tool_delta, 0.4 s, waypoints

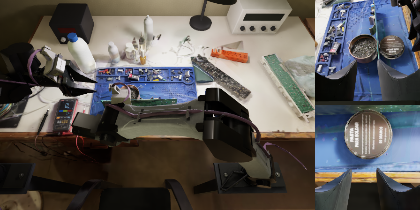R -116 591 241, -2 77 64, 100 2 0, 39. L -220 488 350, 98 17 5, 3 15 -99, 33. Camera 628, 1 87 49, 100 -1 0

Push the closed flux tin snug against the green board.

R490507507498501497501 L500500500500500500501
